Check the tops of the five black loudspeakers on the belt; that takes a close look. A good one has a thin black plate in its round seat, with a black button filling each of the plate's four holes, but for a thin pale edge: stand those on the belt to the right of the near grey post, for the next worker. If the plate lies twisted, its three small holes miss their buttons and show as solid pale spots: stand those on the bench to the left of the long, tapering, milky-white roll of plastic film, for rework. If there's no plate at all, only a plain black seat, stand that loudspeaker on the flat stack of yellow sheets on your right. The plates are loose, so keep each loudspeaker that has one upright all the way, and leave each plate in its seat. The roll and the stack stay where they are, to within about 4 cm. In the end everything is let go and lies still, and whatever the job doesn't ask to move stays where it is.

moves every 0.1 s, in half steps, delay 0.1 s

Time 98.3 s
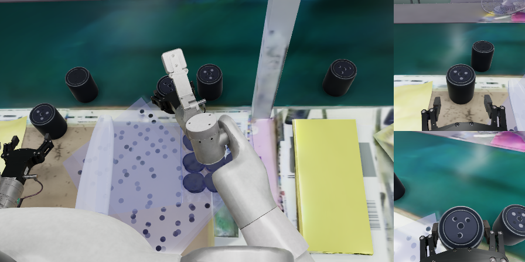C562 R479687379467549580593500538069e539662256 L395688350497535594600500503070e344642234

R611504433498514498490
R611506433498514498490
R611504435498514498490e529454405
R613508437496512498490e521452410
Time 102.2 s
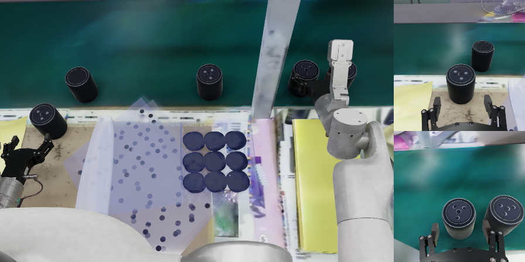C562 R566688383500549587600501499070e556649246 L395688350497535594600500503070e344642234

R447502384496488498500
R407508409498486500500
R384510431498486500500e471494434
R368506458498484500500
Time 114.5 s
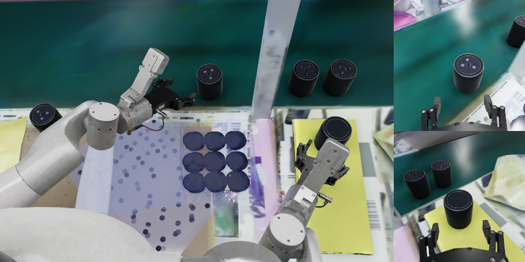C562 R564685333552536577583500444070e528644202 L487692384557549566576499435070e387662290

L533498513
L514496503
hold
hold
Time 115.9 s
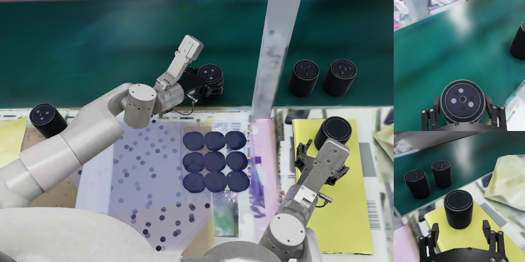C562 R563684333552536577583500444070e528644202 L503700397559549564574500433071e405653303

L502502504500500500481
L498502500500500500482
L498502500500500500482
L498502500500500500482
L498490500
L498478500
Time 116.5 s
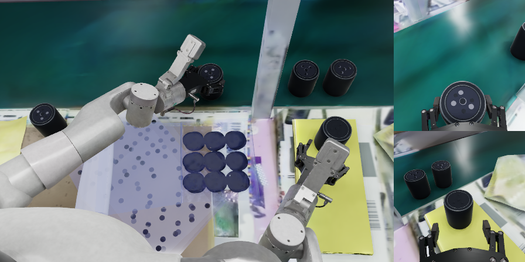C562 R563684333552536577583500444070e528644202 L504700398559549564574500432070e406652305

L498450496
L496428494
L498450498e479494510
L498480502e489494509
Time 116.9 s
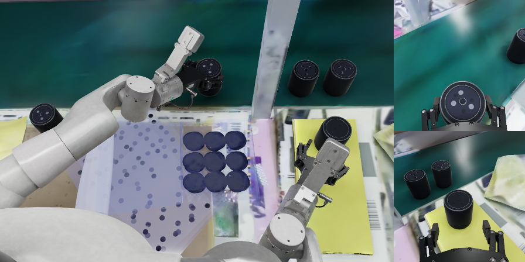C562 R563684333552536577583500444070e528644202 L503692397559550564574500432070e403652305

L498494502
L502492502
L502492502
L502492502
L502492502
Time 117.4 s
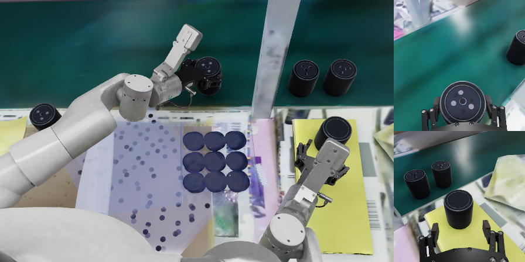C562 R563684333552536577583500444070e528644202 L503691397559550564574500432070e402652306

L502496502
hold
hold
hold
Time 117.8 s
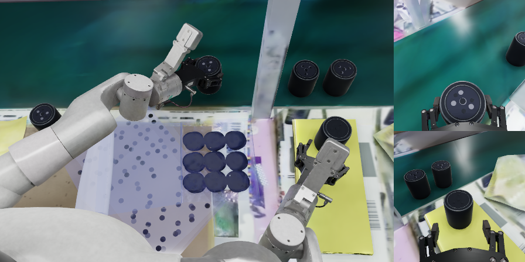C562 R563684333552536577583500444070e528644202 L503690397559549564574500432070e400652305

hold
L475496490500498500490
L452492478
L419494462498492500490
L400490452498486500490
L393488444498482500490
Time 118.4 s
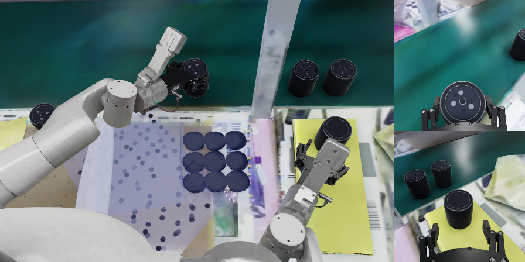C562 R563684333552536578583500444070e528644202 L491688392556549567577501436070e391656300

L391488442498480500490
L393488440498478498490
L391490440498476498490
L391492440498476500490
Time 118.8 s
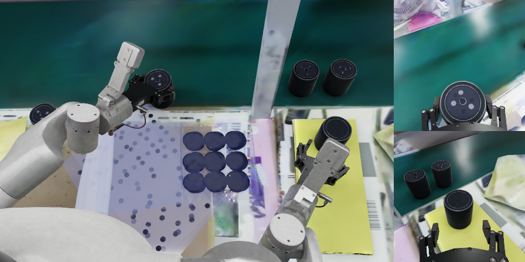C562 R563684333552536578583500444070e528644202 L469684382544549575586501449070e376661286

L391492440498474500490
L391492440498474500490
L393492438498474500490
L391496440498474500490e458490405
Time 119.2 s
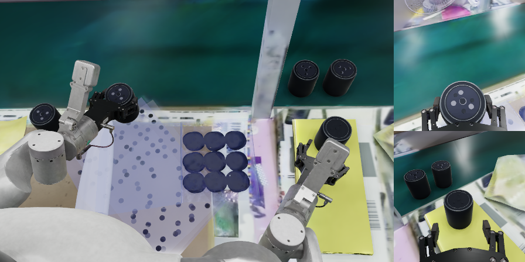C562 R563684333552536578583500444070e528644202 L446681371529549582594501467070e365662269

L393498438498474498490e460482405
L389506441498474500490
L389512441498476500490
L389526444496478500490
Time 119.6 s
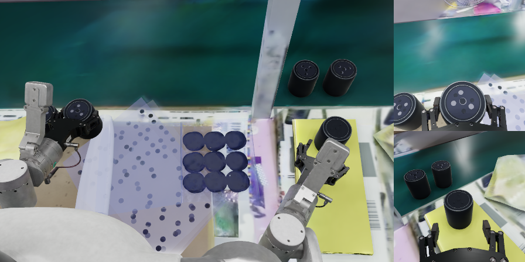C562 R563684333552536578583500444070e528644202 L423680360513548587599499485070e355657252

L391538444496480502490
L398554450496482502490
L406566455498484502490
L433570469496492504490
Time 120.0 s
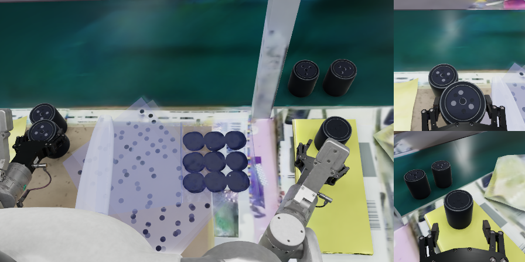C562 R563684333552536578583500444070e528644202 L402687351500548588600498500070e346646239

L460568477
L481546489e507500485
L492532495e511508487
L498516498500498500514
